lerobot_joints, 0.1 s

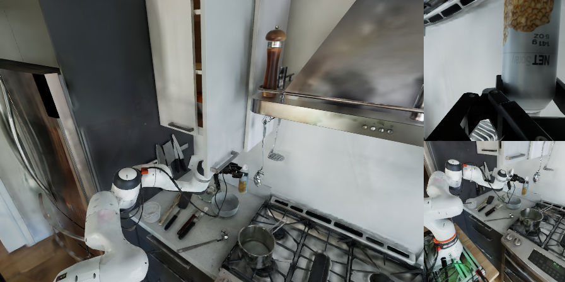R joints -116 -74 103 -93 -3 165 81, 839 47 274, 72 -63 -30, 65 76 -1, 57. Camera -64 -490 988, 67 60 -44, 66 -75 0
{"j1.pos": -116.1, "j2.pos": -74.0, "j3.pos": 103.3, "j4.pos": -93.1, "j5.pos": -2.5, "j6.pos": 165.2, "j7.pos": 80.7, "grip.pos": 64}

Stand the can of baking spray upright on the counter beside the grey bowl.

{"j1.pos": -121.2, "j2.pos": -81.3, "j3.pos": 104.5, "j4.pos": -84.7, "j5.pos": -0.7, "j6.pos": 163.0, "j7.pos": 85.2, "grip.pos": 19}
